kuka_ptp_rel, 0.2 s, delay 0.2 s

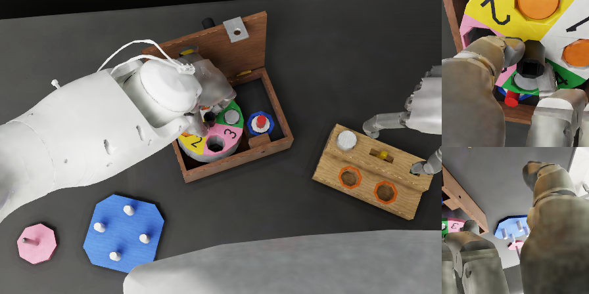R joints 138 -53 -77 103 -96 -21 22, 363 -235 210, -11 13 -99, -77 -64 0, 61, tips -55 -63 199, -54 -134 198, -22 -77 97, -3 -81 91, 17 -86 82. L joints 94 -17 -35 67 -95 6 -1, 475 28 86, -12 8 -99, 84 -53 -15, 18, tips -41 88 192, -40 114 193, -17 81 98, 1 83 91, 21 85 83. Camera 196 38 899, 27 -3 -96, -10 -99 0

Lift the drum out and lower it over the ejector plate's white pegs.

R: GRIP(59.6)
L: PTP_REL {A1 3.82, A2 -2.65, A3 0.46, A4 4.91, A5 0.52, A6 2.02, A7 0.20}
L: GRIP(0.0)
